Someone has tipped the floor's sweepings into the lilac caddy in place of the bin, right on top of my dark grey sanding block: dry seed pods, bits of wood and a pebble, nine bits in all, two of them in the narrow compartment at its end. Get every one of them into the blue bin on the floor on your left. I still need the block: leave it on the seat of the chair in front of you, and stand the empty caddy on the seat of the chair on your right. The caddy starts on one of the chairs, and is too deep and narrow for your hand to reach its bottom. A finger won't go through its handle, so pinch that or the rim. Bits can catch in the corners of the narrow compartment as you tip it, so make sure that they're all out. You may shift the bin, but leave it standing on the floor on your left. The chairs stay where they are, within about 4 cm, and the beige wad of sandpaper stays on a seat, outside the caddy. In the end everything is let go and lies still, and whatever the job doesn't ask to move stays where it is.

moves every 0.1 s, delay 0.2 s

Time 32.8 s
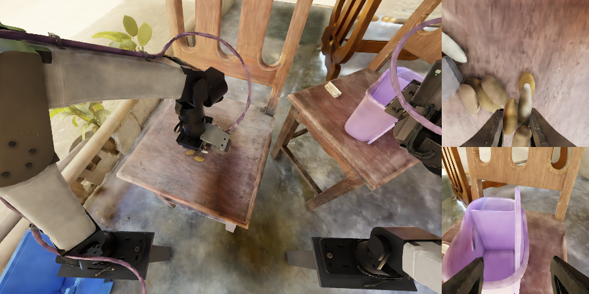C559 R613574324572528563566499425052 L477619324500600500473500404019

L481498504499494501500
L492497501
L497497499
L498497499
L498497498
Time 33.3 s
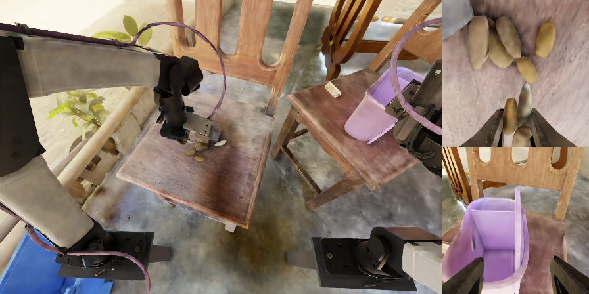C559 R613574324572528563566499425052 L468618327500600499483499401019

L499497498
L499497499
L499498499
hold
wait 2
L489500504501497500500
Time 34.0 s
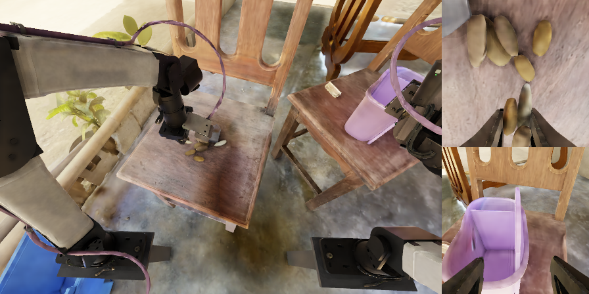C559 R613574324572528563566499425052 L468618327499600498483498401019

L479500507501494500500
L458500510501488500500
L441500514502482500500
L421500510502476500500
L410500505502473500500
L404501496502470500500
L404501489502469500500
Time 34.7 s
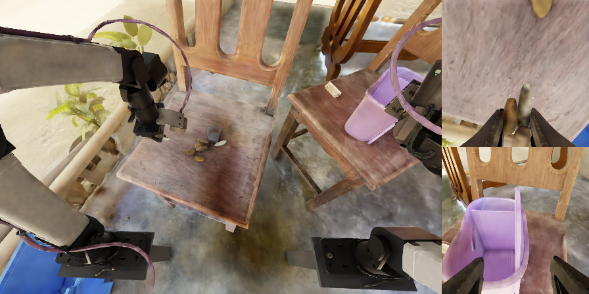C559 R613574324572528563566499425052 L441617328500600498513498401019

L406504481503469501500
L406506477505468501500
L408513470505467502500
L409518466505467503500
L414527459505468504500
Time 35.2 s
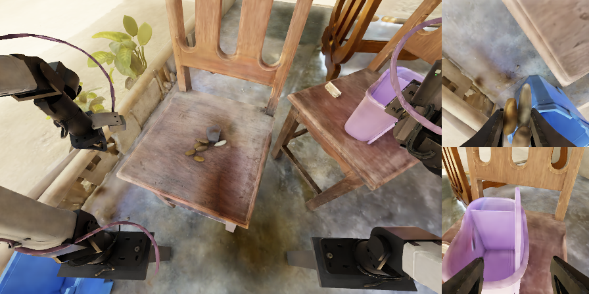C559 R613574324572528563566499425052 L400618317501600499561499421019

L416533454504468504500
L423543446503469504500
L426549442502470503500
L435553436501471503500
L438554433501472504500
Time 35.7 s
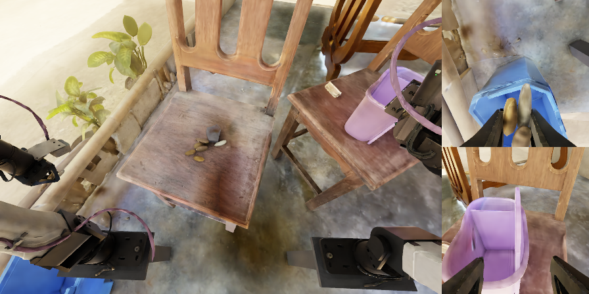C559 R613574324572528563566499425052 L368630293499600501593502462019

L449556428501473503500
L456557425500474502500
L468553430500477501500
L473547438500480501500
L479535455500486502500
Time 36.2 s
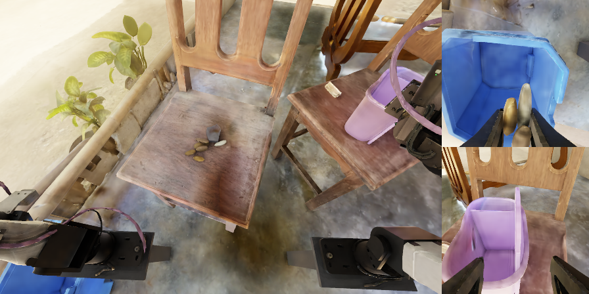C559 R613574324572528563566499425052 L352652261502600500600498506019

L485527466500490502500
L490518483500496502531
L493512493500500501531
L494509499500501501518
L495508499
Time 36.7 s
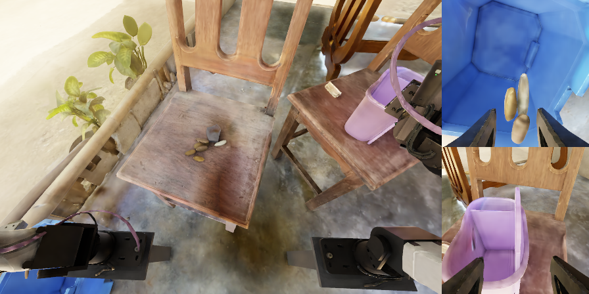C559 R613574324572528563566499425052 L349660247502600500597498523040

L496509500
L497509500
L503502509500503498500
L508493517500504497500
L516479535500509496500
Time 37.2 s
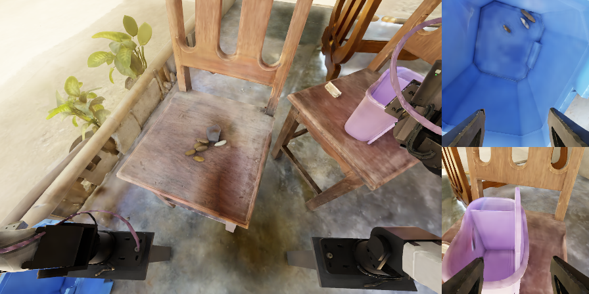C559 R613574324572528563566499425052 L348662247501600500598498522049

L523467547499512495500
L533453560499517495500
L539446567499520496500
L550446568498522495500
L558447566497522495500
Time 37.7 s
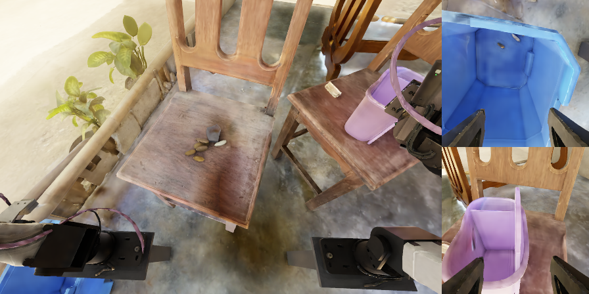C559 R613574324572528563566499425052 L353650268502600500600498498049

L565450561497523495500
L569453557496523495500
L572457553496524496508
L571458552497525498508
L572461553499526500508
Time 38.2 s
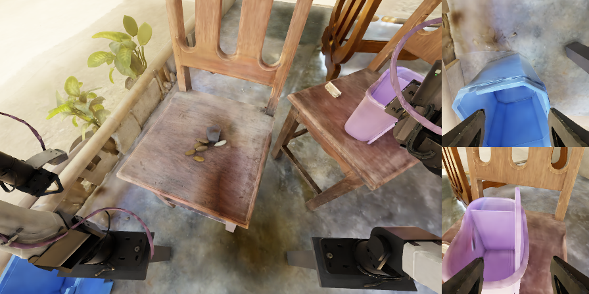C559 R613574324572528563566499425052 L375631299503600498590497457053

L574464552500526501500
L580473548500526501506
L584480544500525501500
L588488534499524500506
L590495527498524500500
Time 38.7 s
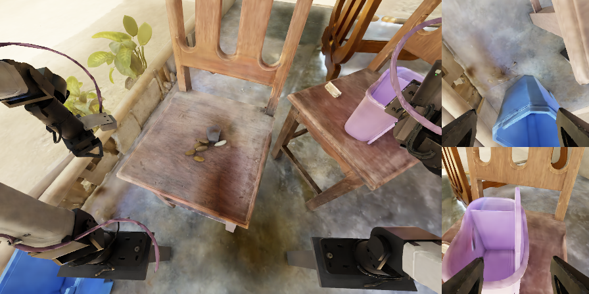C559 R613574324572528563566499425052 L408619325500600500561500421064

L592499517497523500500
L594499512497522501500
L594498504498521501500
L593498498498520501500
L581499490499517501500
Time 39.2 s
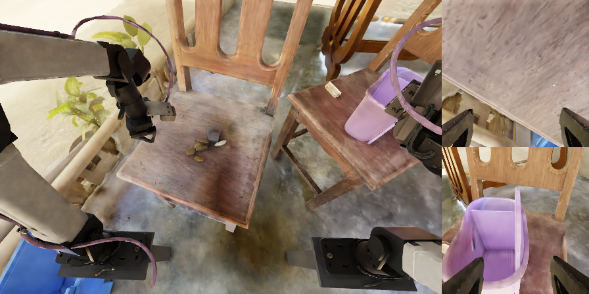C559 R613574324572528563566499425052 L449618335500600499523499403068

L570499487499515501500
L550499487499510501500
L536498490499507501500
L517498494
L505499497
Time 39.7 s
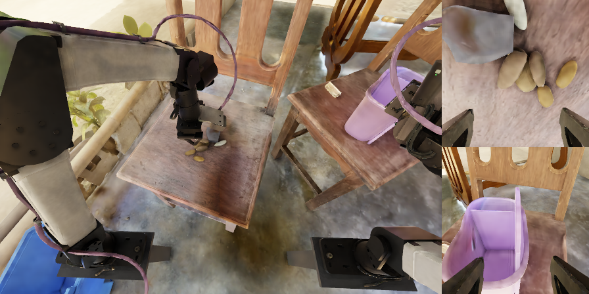C559 R613574324572528563566499425052 L479618332500600500497500400068

L499499498
L498499498
L499499499
hold
hold
